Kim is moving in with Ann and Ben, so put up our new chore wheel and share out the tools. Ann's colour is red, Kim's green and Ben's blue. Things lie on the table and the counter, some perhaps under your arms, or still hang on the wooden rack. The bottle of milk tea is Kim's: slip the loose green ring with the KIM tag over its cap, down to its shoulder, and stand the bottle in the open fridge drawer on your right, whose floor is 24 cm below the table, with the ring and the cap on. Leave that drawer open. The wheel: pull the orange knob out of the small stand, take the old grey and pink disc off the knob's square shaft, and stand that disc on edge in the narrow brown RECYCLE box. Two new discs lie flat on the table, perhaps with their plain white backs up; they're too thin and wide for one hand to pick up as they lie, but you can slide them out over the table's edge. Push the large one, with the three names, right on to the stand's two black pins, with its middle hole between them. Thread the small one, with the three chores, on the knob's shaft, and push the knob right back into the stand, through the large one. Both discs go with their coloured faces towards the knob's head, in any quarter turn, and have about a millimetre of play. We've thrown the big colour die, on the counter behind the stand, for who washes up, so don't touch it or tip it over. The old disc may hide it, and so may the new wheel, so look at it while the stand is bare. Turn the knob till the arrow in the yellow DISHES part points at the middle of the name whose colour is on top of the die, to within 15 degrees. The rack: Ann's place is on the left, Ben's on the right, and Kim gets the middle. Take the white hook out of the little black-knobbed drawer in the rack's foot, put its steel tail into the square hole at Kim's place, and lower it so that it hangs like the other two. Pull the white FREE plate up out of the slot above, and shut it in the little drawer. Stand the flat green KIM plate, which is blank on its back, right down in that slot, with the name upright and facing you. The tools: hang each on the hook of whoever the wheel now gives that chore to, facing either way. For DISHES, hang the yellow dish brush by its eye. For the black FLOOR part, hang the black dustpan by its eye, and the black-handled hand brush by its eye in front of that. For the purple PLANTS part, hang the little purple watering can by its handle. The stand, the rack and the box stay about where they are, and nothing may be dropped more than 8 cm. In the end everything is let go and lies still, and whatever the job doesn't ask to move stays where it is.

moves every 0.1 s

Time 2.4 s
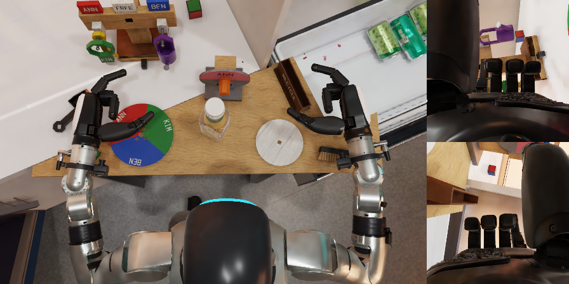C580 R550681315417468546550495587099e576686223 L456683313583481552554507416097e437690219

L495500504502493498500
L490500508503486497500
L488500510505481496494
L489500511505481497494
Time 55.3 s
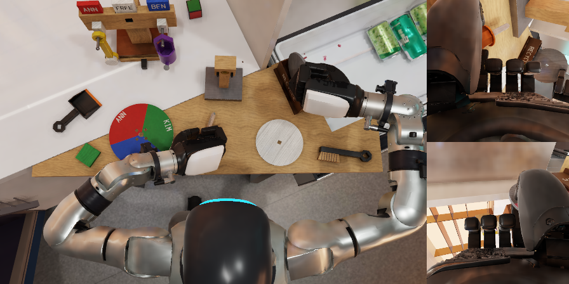C580 R551685328474572565407501462003e583657252 L494714298517581556405498532039e426674241

R498514501
R499512501
R500508501
R500508500e499497501
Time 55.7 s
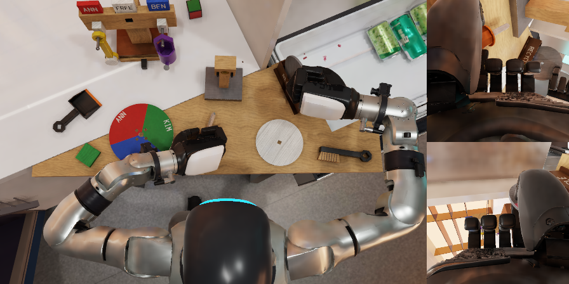C580 R550688328473571565408500461003e583659253 L494714298517581556405498532039e426674241

R500509500e499497502
R500510500
R500509501
R499506501
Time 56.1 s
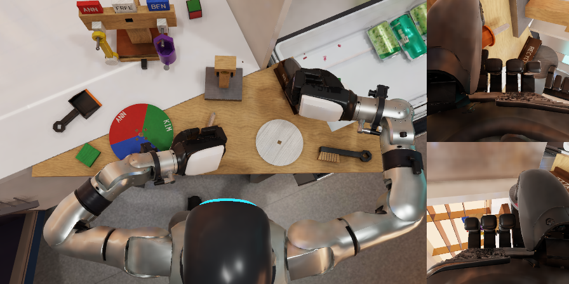C580 R550691328473572565408501461003e582659253 L494714298517581556405498532039e426674241

R499505501
R500503500
hold
hold
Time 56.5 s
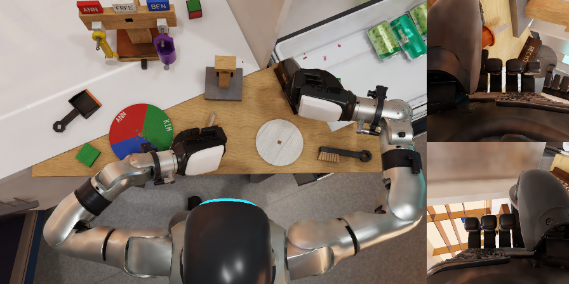C580 R550692328473571565408500462003e582659253 L494714298517581556405498532039e426674241

hold
R500501500500500500531
R500501500500500500531
R499501500500500500520
R499501500500500500505
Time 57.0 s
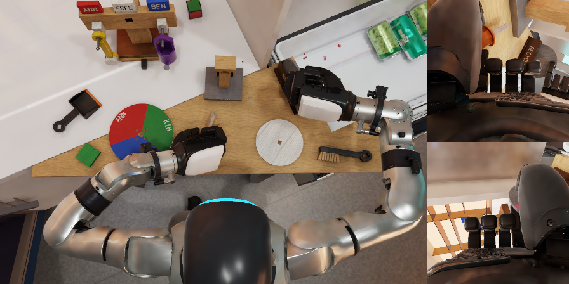C580 R550692328473571565408500462025e582659253 L494714298517581556405498532039e426674241

hold
hold
hold
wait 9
R500486500 L498489494
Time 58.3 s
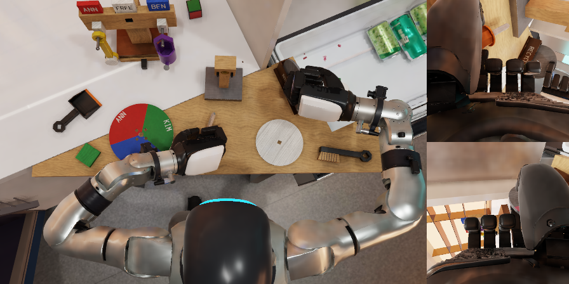C580 R550692328474571565407501462025e582659253 L493714298517581556405498532039e426673241

R501473500 L496478489
R500469501496501498500 L498466492499496500500
R498472502491503496500 L502461500499492500500
R499484500485505494505 L494470511494489502506
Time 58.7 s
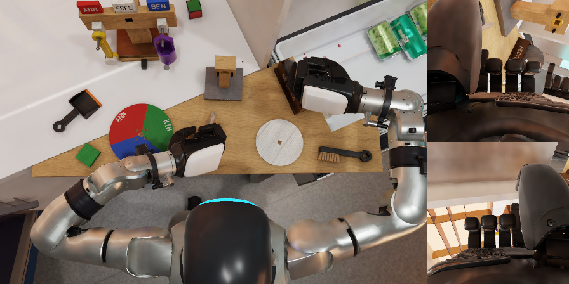C580 R550681329477575563407502463025e582654253 L492703298512581557404496526040e425665242

R502496497481508492505 L482484517488487505506
R503504493480510491508 L469496517483487508508
R502506491481510491507 L460503514480488510507
R502506491486508494505 L467505507484491507506
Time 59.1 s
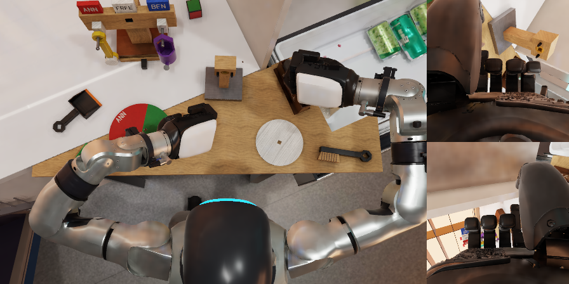C580 R549679328490587548404505472030e580648255 L483698305498588547402490514044e426659249

R502506491486508494507 L466502505486491507507
R501504490486509494507 L464498504487491507507
R499502490488508495505e495487503 L466494505489492507505
R499506487487509495507e496488502 L464496504489490507507
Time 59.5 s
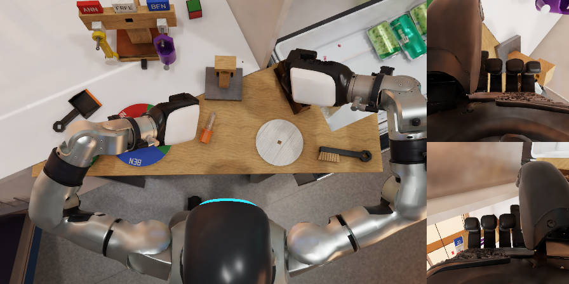C580 R549679326500592539403509479034e579645257 L473697307487592536402483507047e427656252

R499508485486510495507 L463495505489488507507
R499509487487509495505 L468495505491490506506
R498508486487509495508 L469500508490490506506
R497507485487510494507 L466504512489489507505
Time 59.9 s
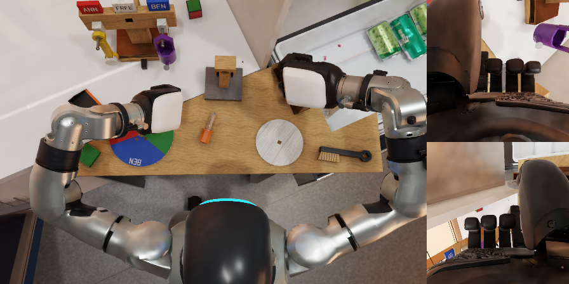C580 R549681321511597523401514490041e577642258 L460695310474594523404474497051e430653257

R497505487489508496505 L471504512491490506500
R496505486489509496507 L471509514490491506500
R497507486488511495507 L471513519489493506500
R494505487490508497505 L474512518491494506500
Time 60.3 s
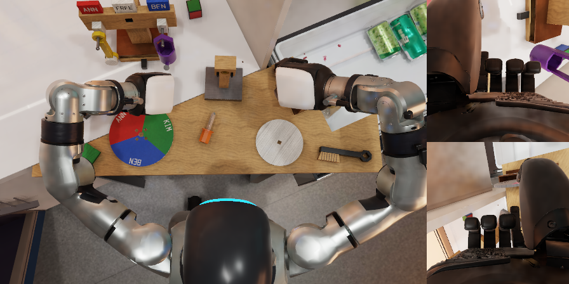C580 R547683317519598509402519500045e575641261 L454697316468594511405468494051e437651266

R494508486489508496507 L462518517490492510500
R496511485487510495507 L467523517488493508500
R494510487489508496505 L467517517491493510500
R495513487488510496507 L468507509496493509500
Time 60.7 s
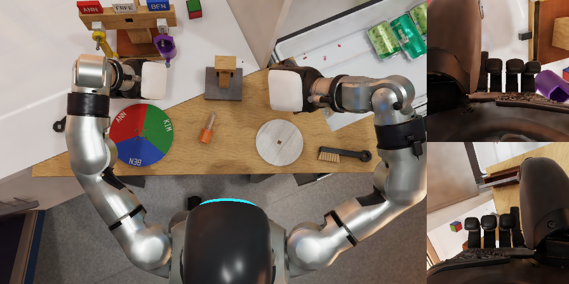C580 R546686312526596495404526507049e573640263 L447704322462592498408462494051e448646274

R494515487487512494506 L478500502499495505500
R490519485484513493505 L489497501500498503500
R491522485484514492500 L493496502
R493522489485514492500 L494496502
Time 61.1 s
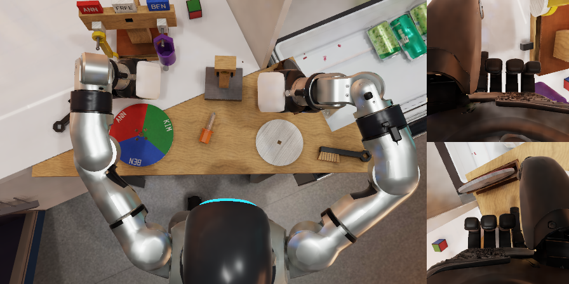C580 R543692308533591475408537515052e569638267 L444705322460591496409460492051e449646275

R494518492487512493500 L494495502e502491498
R495514495490510494500 L496497501e502491498
R498507499495507496500
R499505501496505497500 L500502499
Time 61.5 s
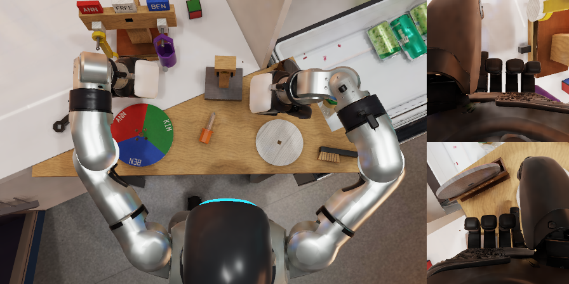C580 R541697306536585462413545519052e565639271 L443704322458591497410458492051e450644275

R499504502496505497500
R497505501496505496500
R499506500496505496500
R499507500496505496500
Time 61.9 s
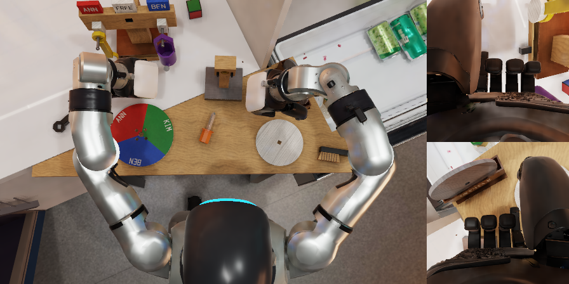C580 R539699305537582456416550520052e561639273 L443704322458591496410458491051e450644275

R499507501495505496500
R500504502497504497500
R501501502499502498500
R503499502
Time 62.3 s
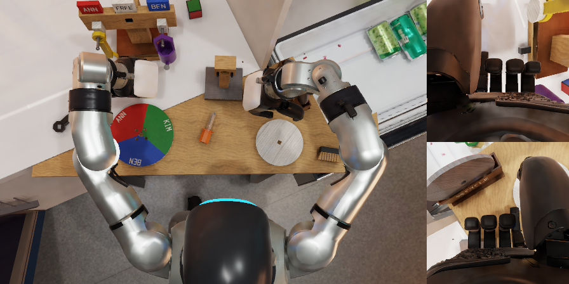C580 R538701305538579452417552521052e559640275 L443704322458591497410458491051e450644275

R503499502
R503499502
R503499501
R502499501
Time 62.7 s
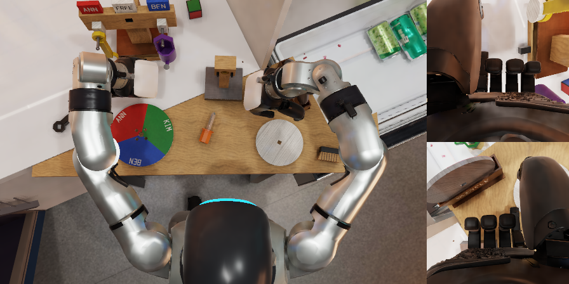C580 R539701306538579451418553522052e559640275 L443704322458591497410458491051e450644275

hold
hold
hold
hold
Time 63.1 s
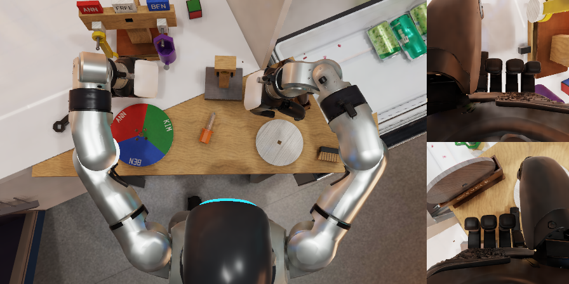C580 R539701306538579452418553522052e559640275 L443704322458591497410458491051e450644275

hold
hold
hold
hold
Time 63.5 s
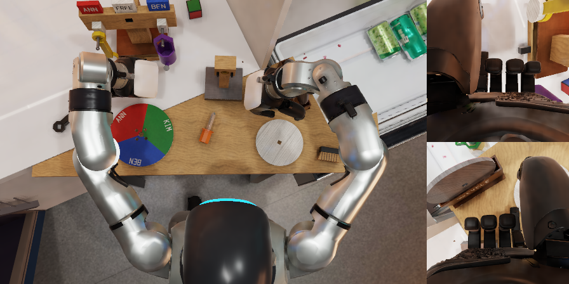C580 R539701306538579452418553522052e559640275 L443704322458591497410458491052e450644275

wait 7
R498506500501501500500 L501506500501500499500
R497510500502501501500 L501511500501501498500
R496511499 L504512500500502497500
R498511499 L504511501
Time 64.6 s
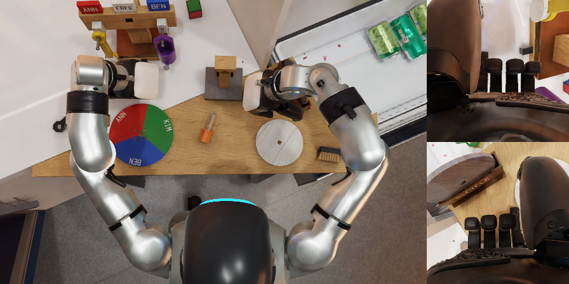C580 R538703306538580453418552523052e560641275 L443706322459591498409459492052e448645274

R499511499 L502511500
R500510500 L500512499
R499510499 L502511499
R499507499 L502507500
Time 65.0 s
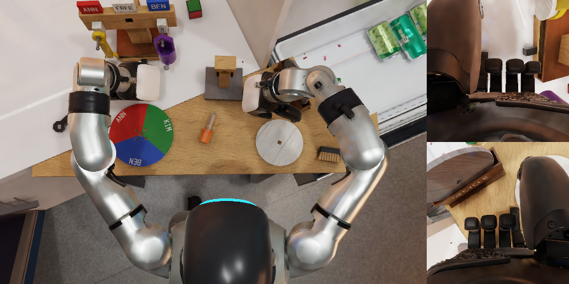C580 R538706306538580453418552523052e560642275 L443710322459591498409459492052e448647274

R499507499 L501506500
R499507499 L501507499
R500506499 L501506499
R499504499 L502503499
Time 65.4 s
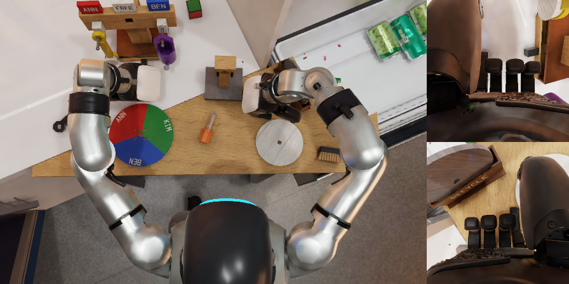C580 R538708306538580453418552523052e560642275 L443711322459591498409459492052e447648274

R499502499 L501502499
R499502499 L501502499
R500502499 L501502499
R500502499 L501502499
hold
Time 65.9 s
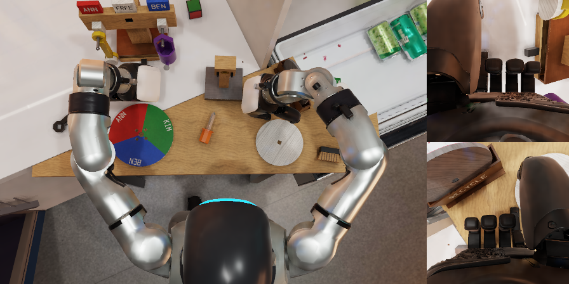C580 R538708306537580453418552523052e560643275 L443712322459591498409459492052e447648274

hold
hold
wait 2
R503500494 L500501494
R505499488 L500501488
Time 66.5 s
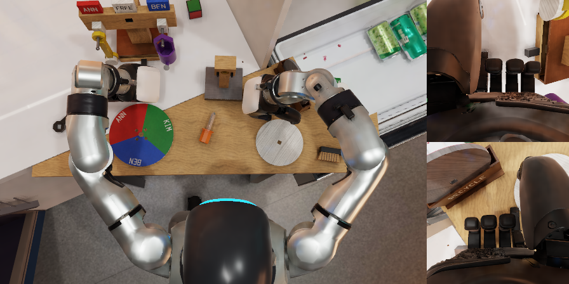C580 R539708305537580453418552524052e561642275 L443712322459591498409459491052e445648273

R508499481 L501501481
R508500478 L503501476499500499500
R509500476 L505501473
R510501475 L507501472
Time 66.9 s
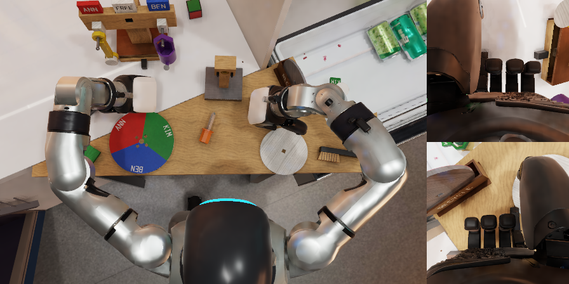C580 R542708298535581453417550525052e568641269 L441712315460591498409460489052e437649266

R507501482 L508501480498503499500
R506502483 L508502482498503499500
R505502484 L506502484
R507502482 L505502482e492495487
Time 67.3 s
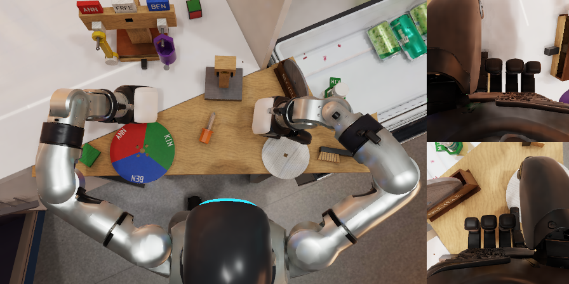C580 R544708293535581453417550525052e572640265 L443712309460592499409460490052e433648261

R505502488 L504502487e496494491
R503502492 L502503488
R502502496 L503503489
R502502496 L503502487
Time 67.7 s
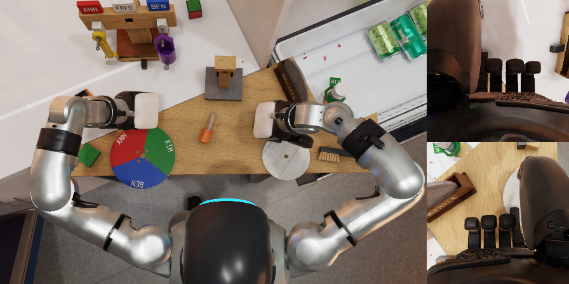C580 R545708291536581454417550525052e573640264 L443712306460592499409460490052e432647258

R502502497 L502502487
R502502497 L502502487
R501502497 L502502488
R501502497 L502502492
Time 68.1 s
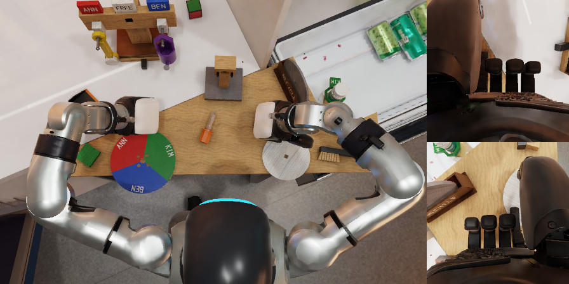C580 R545708291536581454417551525052e573640264 L443712303460592499409460491052e431647256

R501501497 L501502494
R501501498 L501502496
R501501498 L501502496
R501501498 L501502496
R501501498 L501502496
R501501498 L501501497
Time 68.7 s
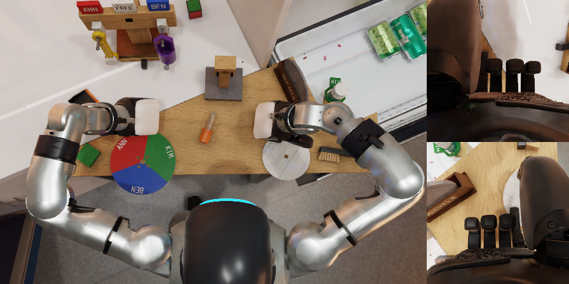C580 R545708291536581454417551524052e573640264 L444712303460592499409460491052e430647255

R501501498 L501501497
R501501498 L501501497
L501501498
L501501498
L501501498
L501501498
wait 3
R504498504 L500501496
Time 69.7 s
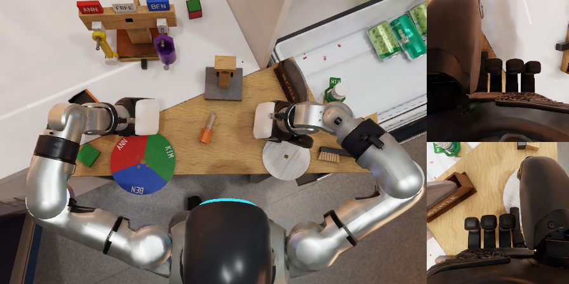C580 R545708291536581454417551524052e572640264 L444712303460592499409460491052e430647255

R507495510 L500501493
R509495515 L500501494
R510496520 L499501497
R507498521503502501500
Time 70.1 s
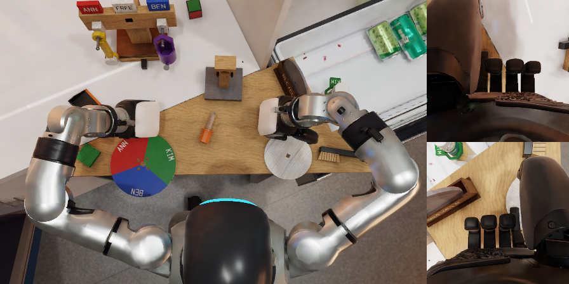C580 R548707293539578451418553520052e571640266 L444712302461592498408461491052e430647254

R505500520503502501500
R504503516504502500500
R503506514504504500500
R503506512505505500500
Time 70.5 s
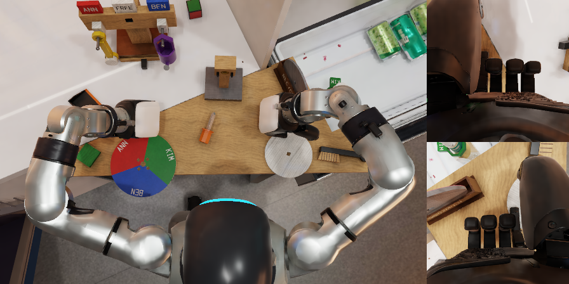C580 R548707295540578452416552517052e570641267 L444712302461592499408461491052e430647254

R503505512504506500500
R503505507504506499500
R503505502504506499500
R503505499504506499500
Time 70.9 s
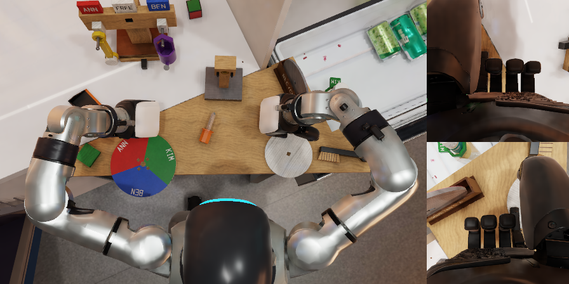C580 R548708294538580453416551519052e571641266 L444712302461592499408461491052e430647254

R503505497502505499500
R503505495501504499500
R503505493
R503505491
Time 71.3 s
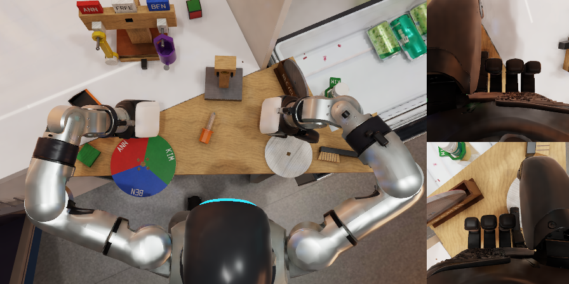C580 R548708294536582455417550525052e573640264 L444712302461592499408461491052e430647254

R503505490
R502505490
R503505491
R503505492497499499500
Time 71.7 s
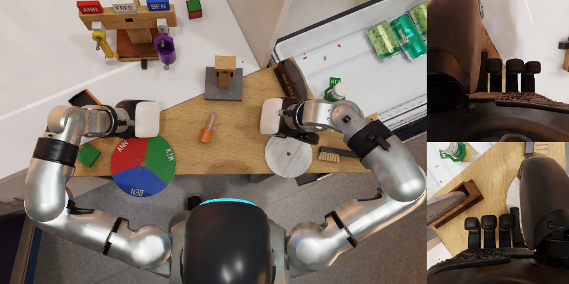C580 R548708293535583456417549527052e574640262 L444712302461592499408461491052e430647254

R502504492497498499500
R503504492497498499500
R503505492497499499500
R503505493496499499500
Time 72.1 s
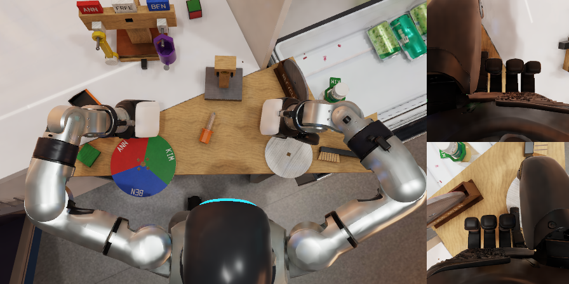C580 R548708293535583456417549527052e574640262 L444712302461592499408461491052e430647254

R502505493496499499500
R503504493497499499500
R502504493497499499500
R502505493497499499500
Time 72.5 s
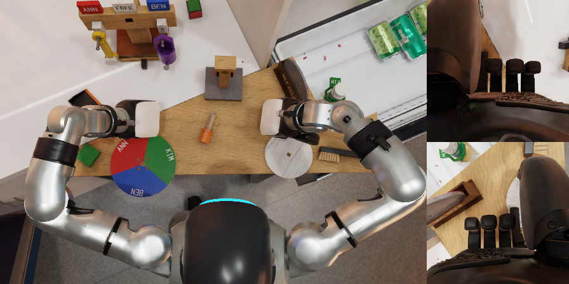C580 R548708293535582456417550526052e574640262 L444712302461592499408461491052e430647254

R502505493497499499500
R502504493497500499500
R502505493497499499500
R501498497497499499500
R500492501497499499500
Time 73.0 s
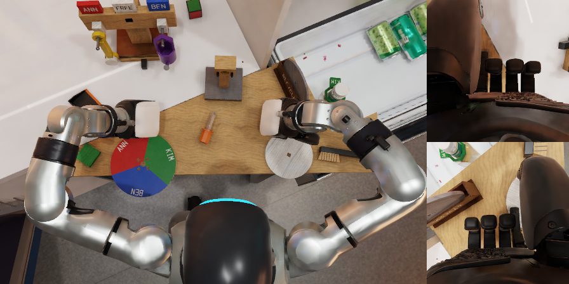C580 R549707292537581455418551524053e574640263 L444712302461592499408461491052e430647254

R501489502497500500500
R500487509
R499488516502502503500
R499491518503501502500
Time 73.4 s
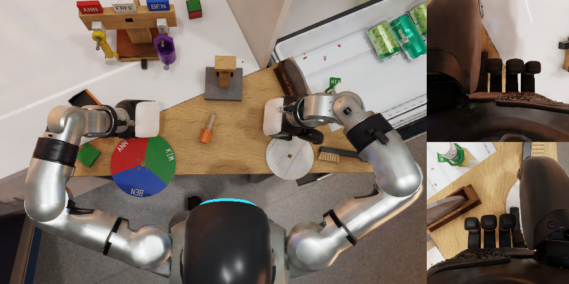C580 R551706293540578451419555521053e572640265 L444712302461592499408461491052e430647254

R499493518503501502500
R498495514503501503500
R498495513503502503500
R499495513503502502500
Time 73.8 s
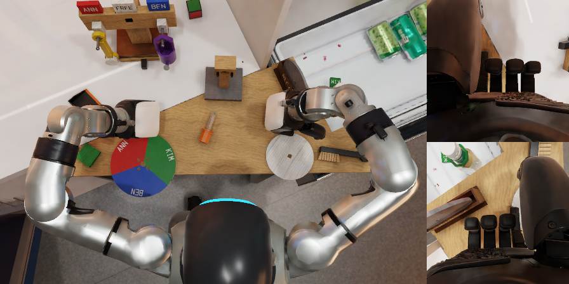C580 R552705296540578451419554521053e571640266 L444712302461592499408461491052e430647254

R499495515504502502500
R499495515504501503500
R499495513504501503500
R497495511503501502500
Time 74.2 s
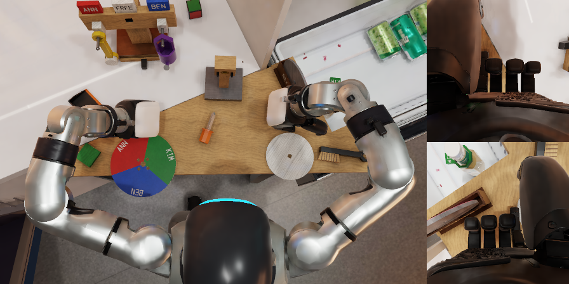C580 R553705298540578452419554521053e570641267 L444712302461592499408461491052e430647254

R496495509503502502500
R495495507503502502500
R496495506503502503500
R495495506503502503500
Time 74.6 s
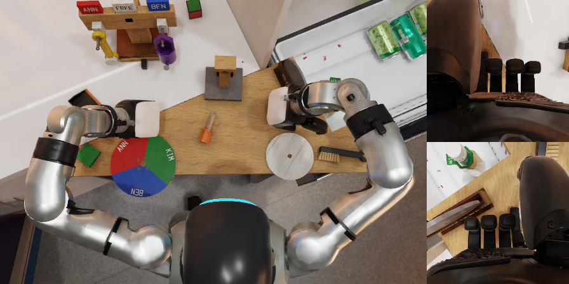C580 R553705298539578452419554522053e569641268 L444712302461592499408461491052e430647254

R495496506503501502500
R497497505
R498498503
R499498502
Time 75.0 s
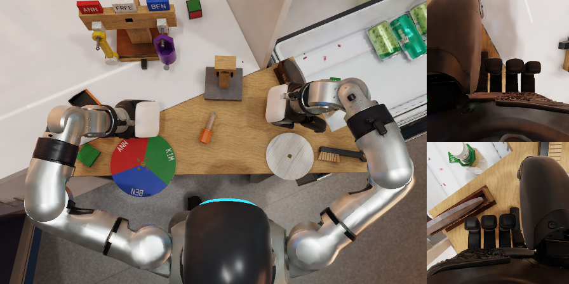C580 R552704300538580453418552523053e570640268 L444712302461592499408461491052e430647254

hold
hold
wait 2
R500504498
R500507497
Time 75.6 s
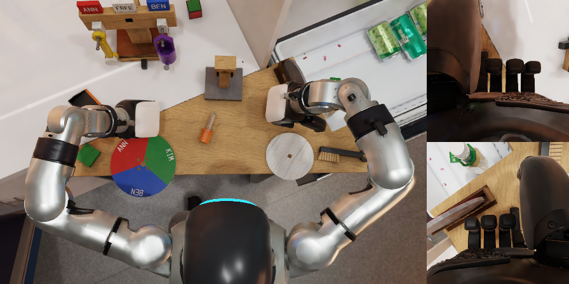C580 R552704300538580453418552524053e570640267 L444712302461592499408461491052e430647254

R500510497
R501510497
R502509498
R502508498
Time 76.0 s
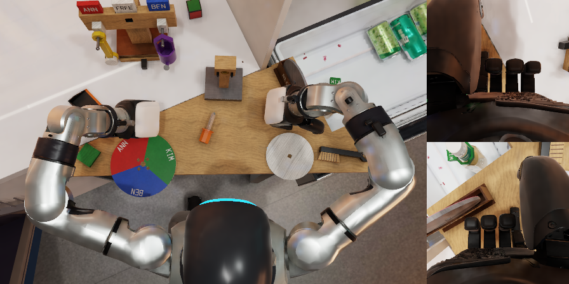C580 R551707299538580454418552523053e570641267 L444712302461592499408461491052e430647254

R501508499
R501508499
R501506499
R501504498
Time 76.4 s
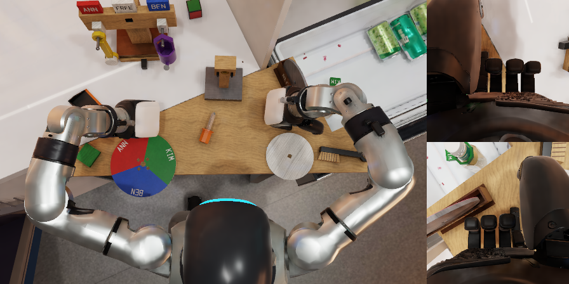C580 R551709299538580454418552524053e570642267 L444712302461592499408461491052e430647254

R501502498
R501502498
R501502498
R501502498
R501502499
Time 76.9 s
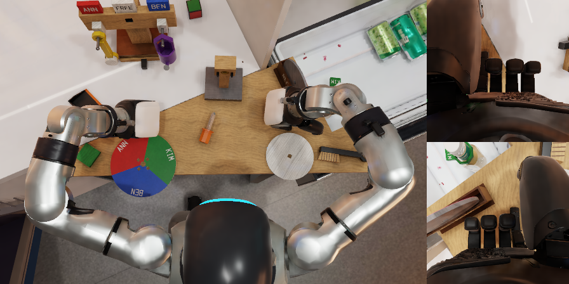C580 R551709299538580454418552524053e571642267 L444712302461592499408461491052e430647254

R501502499
R501502499
R501502499
R501502499
R501501499
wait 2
R501502495
R501502492
R501502488
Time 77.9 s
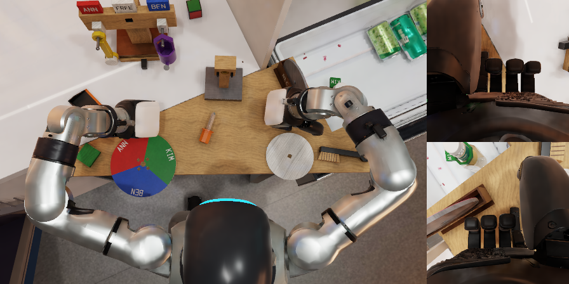C580 R551709299536581454418551526053e571642266 L444712302461592499408461491052e430647254

R501502485
R501502485
R501502485497498499500
R500502487497498500500
